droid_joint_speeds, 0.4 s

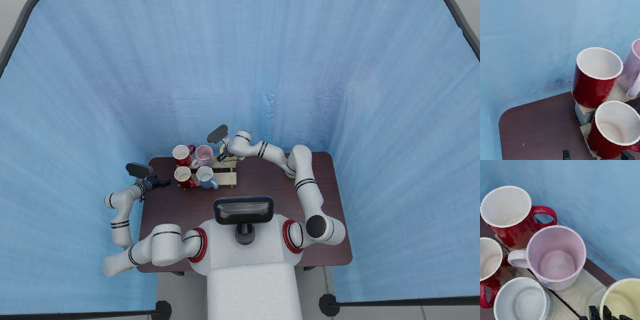R joints 87 103 -122 -59 -118 -74 205, 447 70 213, 33 27 -91, 64 -77 1, 6. L joints 5 -88 67 109 113 81 -157, 355 353 202, 57 -23 -79, -37 -93 1, 62. Camera -191 22 1387, 46 -3 -89, -7 -100 -1

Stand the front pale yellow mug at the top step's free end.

[0.04, 0.03, 0.01, 0.13, 0.02, 0.04, -0.08, 1.00, 0.00, 0.00, 0.00, 0.00, 0.00, 0.00, 0.00, 0.00]
